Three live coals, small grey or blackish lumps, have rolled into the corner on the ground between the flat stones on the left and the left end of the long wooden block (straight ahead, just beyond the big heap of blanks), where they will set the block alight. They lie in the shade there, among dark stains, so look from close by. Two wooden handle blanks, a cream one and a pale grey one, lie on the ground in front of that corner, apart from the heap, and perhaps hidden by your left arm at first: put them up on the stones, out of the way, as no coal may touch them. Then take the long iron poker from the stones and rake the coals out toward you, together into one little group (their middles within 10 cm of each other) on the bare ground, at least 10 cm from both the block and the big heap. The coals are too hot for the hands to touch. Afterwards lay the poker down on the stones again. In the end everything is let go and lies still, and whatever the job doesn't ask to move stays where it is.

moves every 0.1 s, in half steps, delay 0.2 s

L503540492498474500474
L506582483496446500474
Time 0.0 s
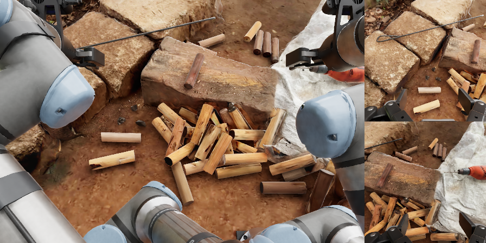C561 R573625354500589546600501499088 L439625353501588548600499500087

L510620477494422501474
L513644470494406501490
L513656468494398503489
L514662466494394503500
L514664464494392505500
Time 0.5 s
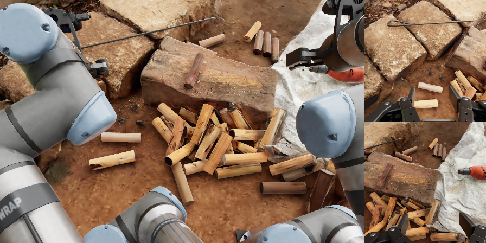C561 R573625354500589546600501499088 L441640350486589543594499533061

L516666464494390505500
L516666464494390505500
L516666462494390505500
L516666462494390505500
L518666462494392505500
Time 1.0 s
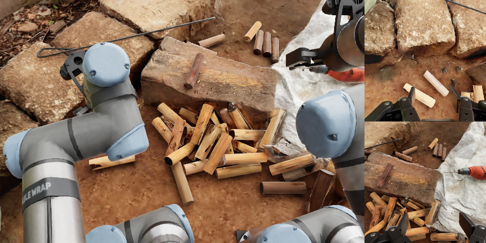C561 R573625354500589546600501499088 L443665345465591524561502579061

L518666462494392505500
L518666462492392505500
L518668462492392503500
L520668460492390503500
L515628468494418503500
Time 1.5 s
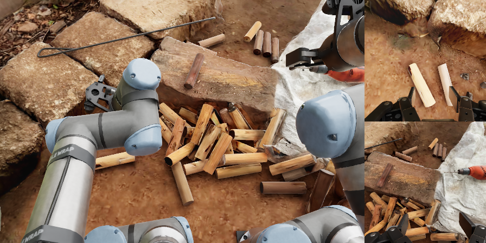C561 R573625354500589546600501499088 L446690340457590498508506600061

L510586477494444503500
L506550485496468502500
L503524492498484502500
L502512496498492500500
L502506498
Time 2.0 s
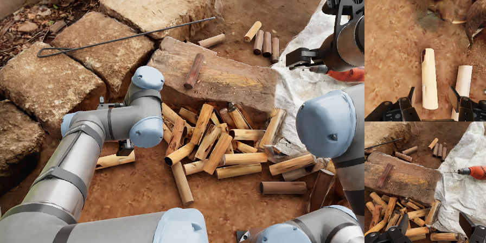C561 R573625354500589546600501499088 L447705336460590481473508596061

hold
hold
hold
hold
hold
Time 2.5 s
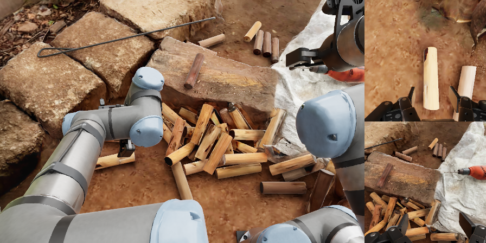C561 R573625354500589546600501499088 L447706336461590480471509595061

L487532495
L475564489
L462592484
L455608479500502502500
L457602478
L462590480
L472564485
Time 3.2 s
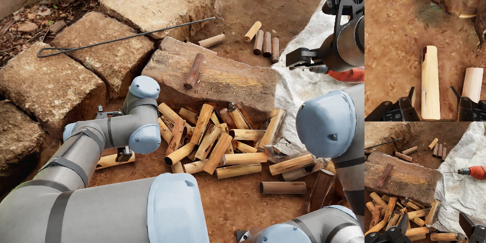C561 R573625354500589546600501499088 L443717335460590480472509596061

L483540488
L491522493
L495512494
L498506496
L498504496
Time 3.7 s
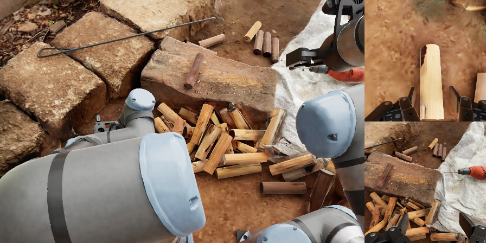C561 R573625354500589546600501499088 L440725333460590481473508596061

hold
hold
hold
hold
hold
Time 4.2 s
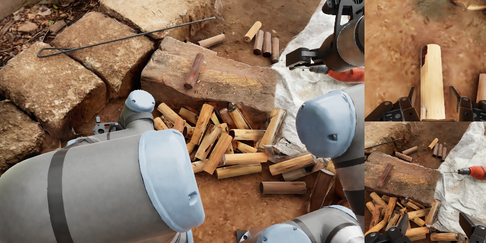C561 R573625354500589546600501499088 L439725332460589481473508596061

hold
L500498502500500500460
L500498500500500500460
L500498500500500500460
L500496502
L500496502500500500460
L500496502500500500463
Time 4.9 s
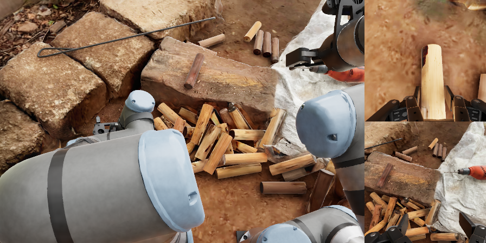C561 R573625354500589546600501499088 L439725332460589480473509596037

L500456500500500500463
L500416498502500500463
L498372500
L496338502
L489318513
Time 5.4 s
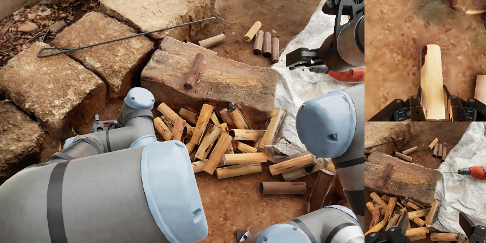C561 R573625354500589546600501499088 L439719332460589481473508596037

L482306524500502500490
L465316548502506498490
L451330570502510498490
L428358600504514496490
L409384627506518495490
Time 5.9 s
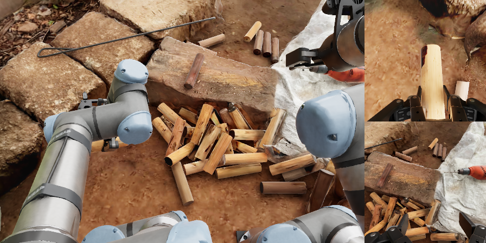C561 R573625354500589546600501499088 L436692337460590482474508596037

L393416648507520493490
L383440662507522493490
L376466672509524493490
L373484679509526493490
L371502681509524493490
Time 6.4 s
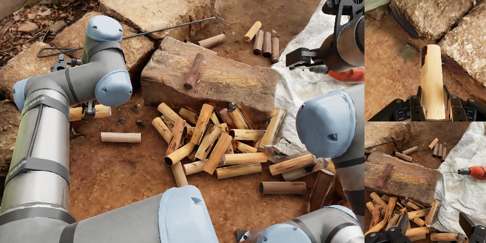C561 R573625354500589546600501499088 L422677357461591489484505599037

L373514679507524493490
L378528670507520493490
L385540659506518495490
L402554635504512496490
L418562614502508498490
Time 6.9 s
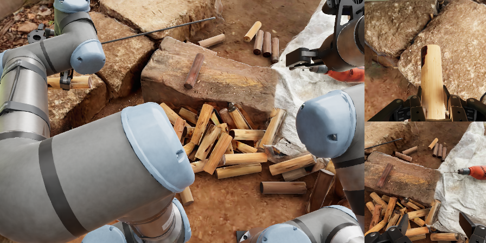C561 R573625354500589546600501499088 L404678384464593497496501600037

L441566583
L456566559
L474550537
L484534522
L491520511
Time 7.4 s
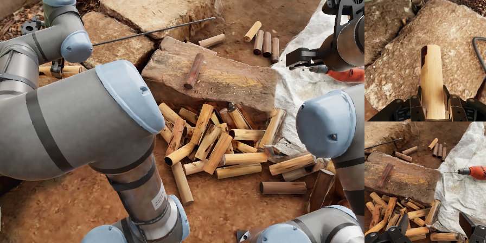C561 R573625354500589546600501499088 L393686398464593499499501600037

L495512507
L496508502
L498506502
hold
hold
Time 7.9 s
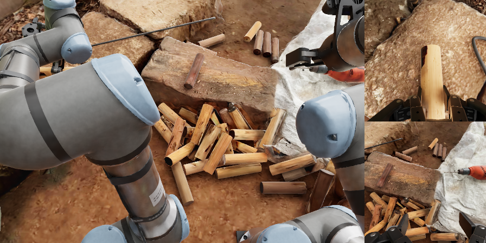C561 R573625354500589546600501499088 L392689399464593499499501600037

hold
hold
hold
L500498500500500500525
L500496500500500500525
L506462497500500500525
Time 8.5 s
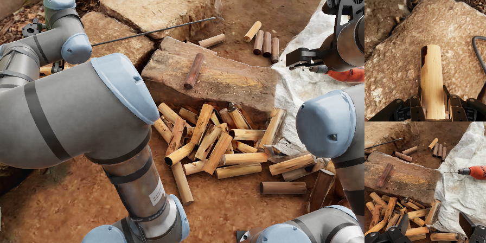C561 R573625354500589546600501499088 L392689400464593499500501600037

L513428495500500500525
L536412480500500502520
L561408465
L594432440498500504500
L622458416497500506500
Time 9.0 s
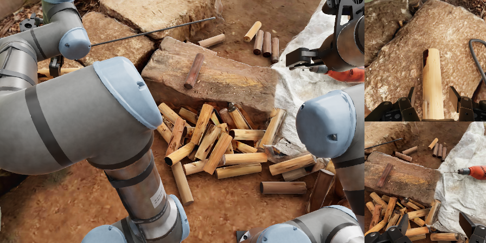C561 R573625354500589546600501499088 L395681398464593499499501600062

L648488395495500507500
L664506384495498509500
L672522377495498509500
L675532372495498509500
L668554377495498509500
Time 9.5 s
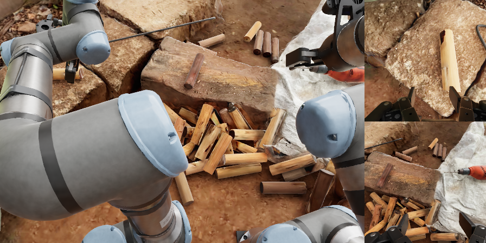C561 R573625354500589546600501499088 L415677385461592497499503600062

L658574382495500507500
L641606394497500506500
L628630404
L617654413
L610668420498500504500
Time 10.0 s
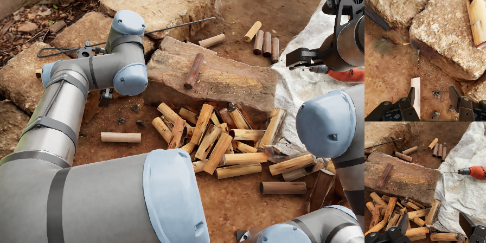C561 R573625354500589546600501499088 L439688367458591495498505600062

L580634439
L554594458
L529554475
L515528486
L507514493
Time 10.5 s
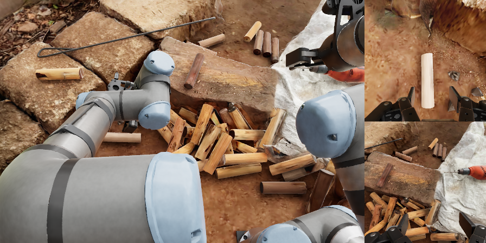C561 R573625354500589546600501499088 L452707358457590494498505600062

L504506498
hold
hold
L498496502
L498496502
